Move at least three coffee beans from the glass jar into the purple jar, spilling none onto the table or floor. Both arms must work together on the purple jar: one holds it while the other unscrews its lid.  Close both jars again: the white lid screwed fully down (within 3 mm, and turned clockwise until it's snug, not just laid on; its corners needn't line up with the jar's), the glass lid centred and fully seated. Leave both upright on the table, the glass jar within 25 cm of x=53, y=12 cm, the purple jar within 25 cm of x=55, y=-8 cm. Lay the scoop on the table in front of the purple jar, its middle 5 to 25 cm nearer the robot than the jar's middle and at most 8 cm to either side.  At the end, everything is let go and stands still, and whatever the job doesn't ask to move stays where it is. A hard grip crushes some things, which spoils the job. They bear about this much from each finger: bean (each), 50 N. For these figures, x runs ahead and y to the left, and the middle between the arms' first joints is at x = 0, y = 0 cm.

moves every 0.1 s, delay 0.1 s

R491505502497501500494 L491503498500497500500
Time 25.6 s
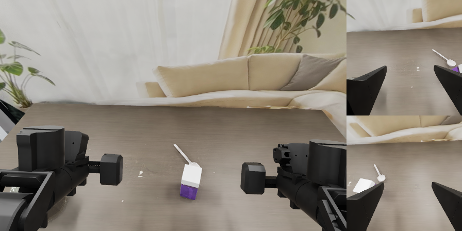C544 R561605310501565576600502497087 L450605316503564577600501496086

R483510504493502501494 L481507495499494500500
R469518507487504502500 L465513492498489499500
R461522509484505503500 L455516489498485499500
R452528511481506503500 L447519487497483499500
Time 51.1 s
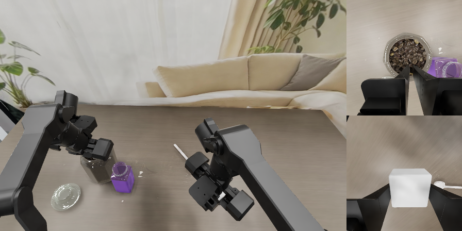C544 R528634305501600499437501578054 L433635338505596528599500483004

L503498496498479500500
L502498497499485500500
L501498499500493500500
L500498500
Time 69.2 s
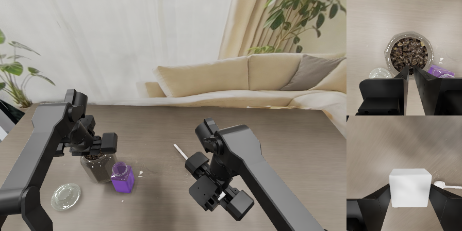C544 R528634305501600499437501578054 L434635338496596526599501511006

L500498501
L501498500
L501498500
L500498500
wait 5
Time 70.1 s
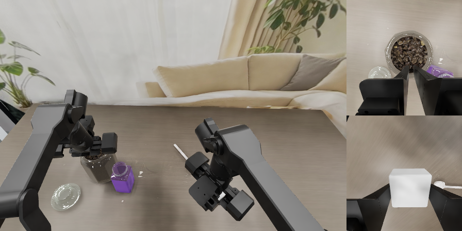C544 R528634305501600499437501578054 L434634338496596527599501512006

hold
L509500497
L518500494
L532501489
L540501486
L542504486499500499500
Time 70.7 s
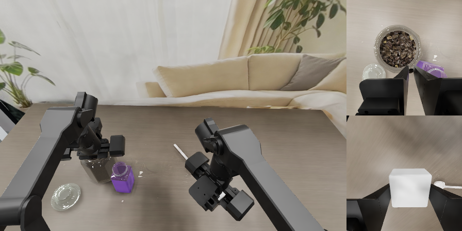C544 R528634305501600499437501578054 L443634334495596527599502511006

L539507487
L526512491
L517514494
L506509498
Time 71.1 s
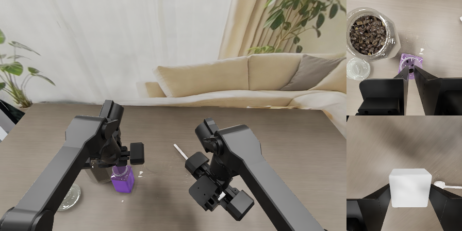C544 R528634305501600499437501578054 L456637329496596526599501511006

L501503499
hold
hold
hold
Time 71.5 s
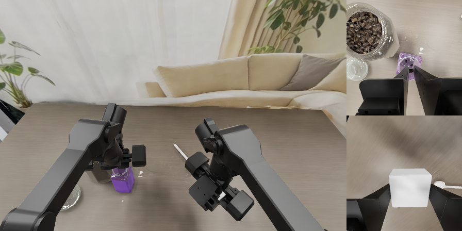C544 R528634305501600499437501578054 L457638329496596527599501511006

hold
L501501500500500500540
L500500500500500500540
L500500500500500500540
L500500500500500500535
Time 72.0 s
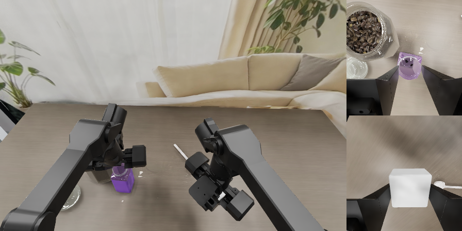C544 R528634305501600499437501578054 L457638329496596527599501511048

L500500500500500500521
L500500500500500500506
hold
hold
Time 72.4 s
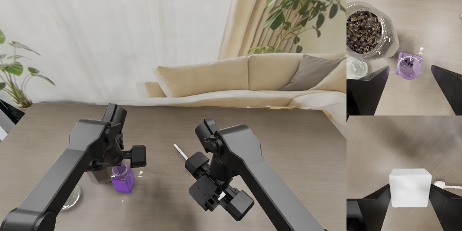C544 R528634305501600499437501578054 L457638329496596526599501511076

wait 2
L500498498
L500496496
L499496491506503500500
L498497488511505500500
L498499484517508501500
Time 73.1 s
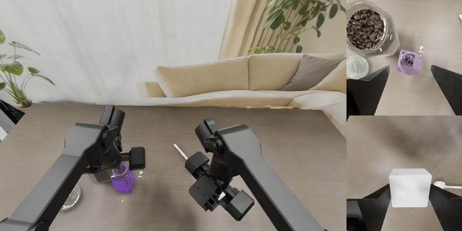C544 R528634305501600499437501578054 L456637326496595531600501510076

L497500480521510501500
L497505479526511501500
L497509479527510501500
L499524486528507500500
